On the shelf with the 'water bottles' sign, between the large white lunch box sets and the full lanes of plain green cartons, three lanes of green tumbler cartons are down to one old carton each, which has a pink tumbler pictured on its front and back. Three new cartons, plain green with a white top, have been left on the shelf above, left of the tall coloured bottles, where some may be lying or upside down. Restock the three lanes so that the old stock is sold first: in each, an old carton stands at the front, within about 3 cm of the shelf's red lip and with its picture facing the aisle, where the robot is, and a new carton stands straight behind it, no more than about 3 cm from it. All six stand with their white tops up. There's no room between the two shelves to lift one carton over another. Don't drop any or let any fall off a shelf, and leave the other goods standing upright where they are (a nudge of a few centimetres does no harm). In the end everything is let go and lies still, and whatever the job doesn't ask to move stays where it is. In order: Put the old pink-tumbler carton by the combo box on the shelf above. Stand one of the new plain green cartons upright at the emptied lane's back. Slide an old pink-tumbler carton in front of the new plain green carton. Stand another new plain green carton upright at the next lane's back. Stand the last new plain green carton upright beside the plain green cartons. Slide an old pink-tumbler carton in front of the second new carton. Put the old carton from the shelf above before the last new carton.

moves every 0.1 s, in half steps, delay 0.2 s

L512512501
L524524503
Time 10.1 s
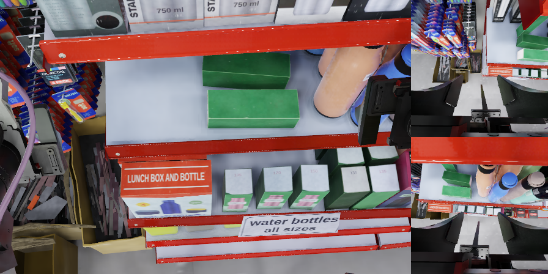C568 R566647329490556582599501511087 L431648316493555583600499509087

L542540505
L550538507508496502500
L549536509512494503500
L547534510514490503500
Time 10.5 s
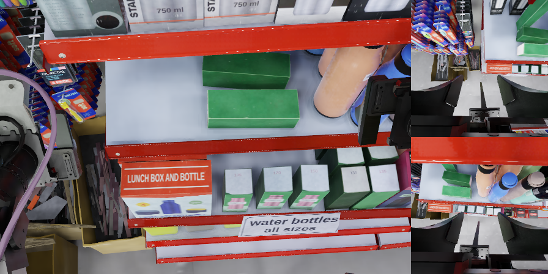C568 R566647329490556582599501511087 L438658315496560580600499505087

L542534513514488503500
L542536515514488501500
L540536515514486501500
L542534515515486499500
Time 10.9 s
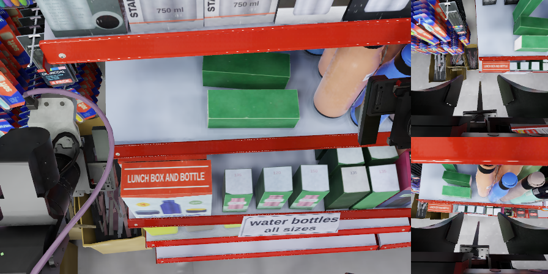C568 R566647329490556582599501511087 L448668315497561579600501503087

L544534514516486500500
L544534514517486498500
L544534514517486496500
L544532516517486496500
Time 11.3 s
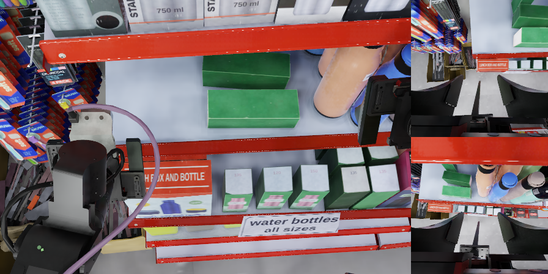C568 R566647329490556582599501511087 L458679314496561579600503502087

L548536517517486496500
L550542515515486495500
L550546513513486495500
L548544513515486495500
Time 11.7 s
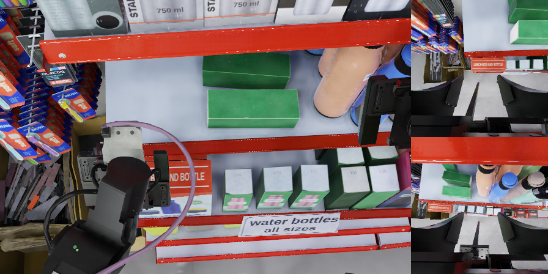C568 R566647329490556582599501511087 L467689314496560580600503503087

L550542513516486493500
L552544514516488493500
L553544512516488493500
L555544510516488493500
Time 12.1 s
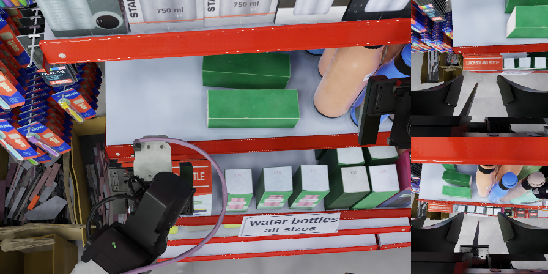C568 R566647329490556582599501511087 L475700313495559581600504503087

L556544508518488492500
L556546508518488492500
L554548506518488492500
L554546506516490491500
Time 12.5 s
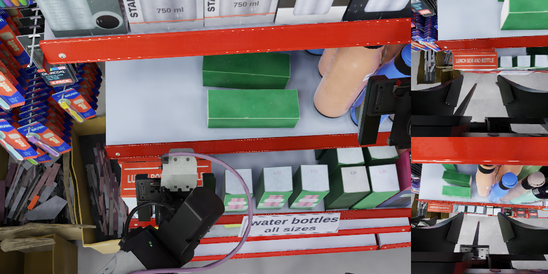C568 R566647329490556582599501511087 L485710312495558582600505503087

L554546504517490489500
L553548503516490491500
L555550502518490492500
L556550504518492492500
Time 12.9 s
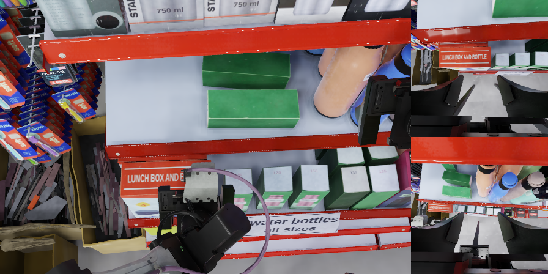C568 R566647329490556582599501511087 L493722310495556583600505503087

L561544509519492488500
L566540515521492486500
L568540515521492486500
L567546513519494488500
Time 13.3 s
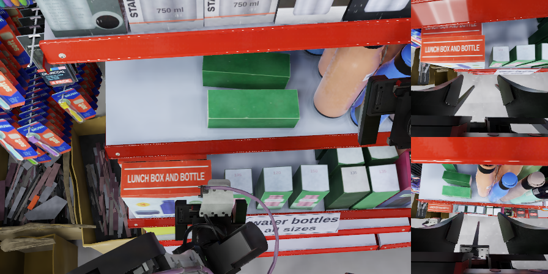C568 R566647329490556582599501511087 L500734308494554584600506503087

L561550513519494490500
L556554514519494490500
L551558519518496492500
L546560522518496492500
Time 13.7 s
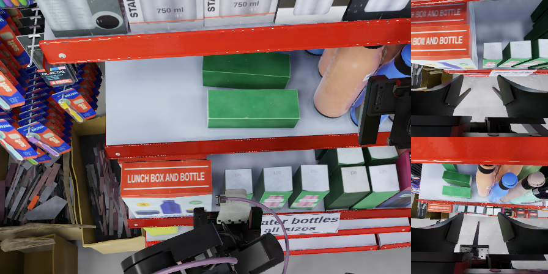C568 R566647329490556582599501511087 L509745308496550586600504503087

L539562529516496493500
L534562532515496495500
L522562531513496497500
L510556529513496499500
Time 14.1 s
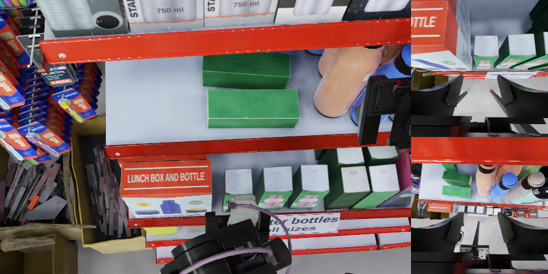C568 R566647329490556582599501511087 L515758311497547588600501503087

L501542523510496500500
L496534520508496502500
L494528519508496502500
L490528516507496504500
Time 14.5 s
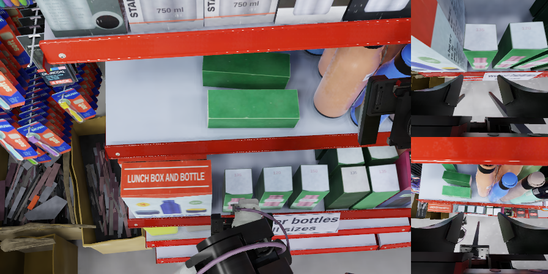C568 R566647329490556582599501511087 L517767312499545589600499502087

L489524512505496505500
L487518513505494505500
L488516518505494505500
L487518520505494505500
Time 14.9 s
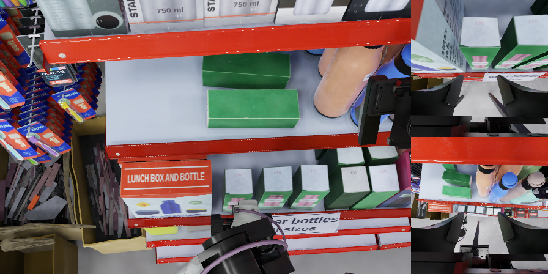C568 R566647329490556582599501511087 L518770313499545590600499502087

L484518517503494507500
L484516517503496507500
L486516517503496507500
L486516515503496507500
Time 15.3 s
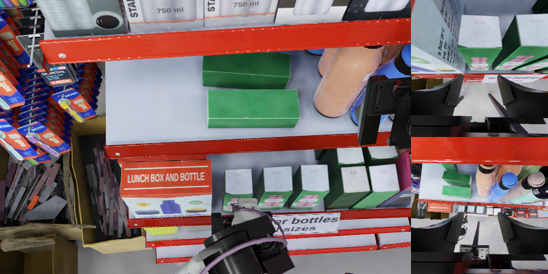C568 R566647329490556582599501511087 L518772315498544590600499503087

L485514511503498507500
L488510508503498505500
L488508508
L487510505
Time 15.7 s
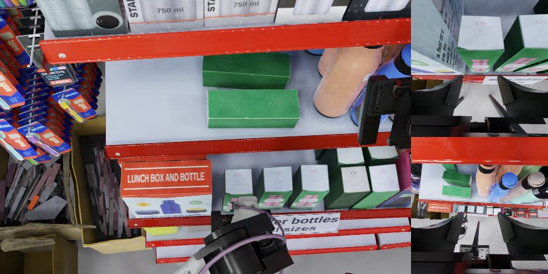C568 R566647329490556582599501511087 L518773316498543590600499503087

L487510505501496506500
L487508505501496506500
L493502505
L491502502
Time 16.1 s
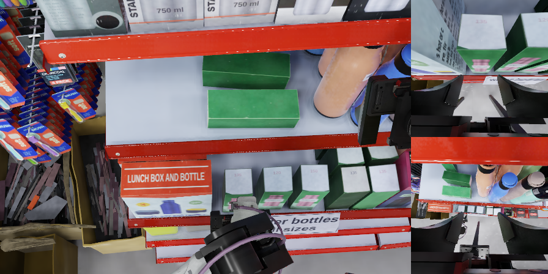C568 R566647329490556582599501511087 L517774316497543590600500503087

L492502500
L492502498
L492502498
L496502499
